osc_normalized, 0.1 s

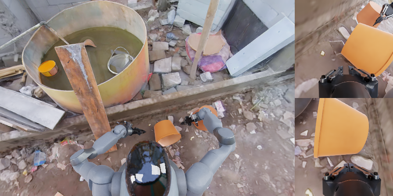R 500 -306 156, -1 51 -86, 95 28 16, 0. L 428 39 154, 21 -65 -73, -61 -67 42, 14. Camera -1 -1 1568, 49 1 -87, 1 -100 -1

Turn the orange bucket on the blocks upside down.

[0.000, 0.000, 0.000, 0.000, 0.000, 0.000, 1.00, 0.004, -0.060, -0.086, -0.046, 0.015, -0.070, 0.96]
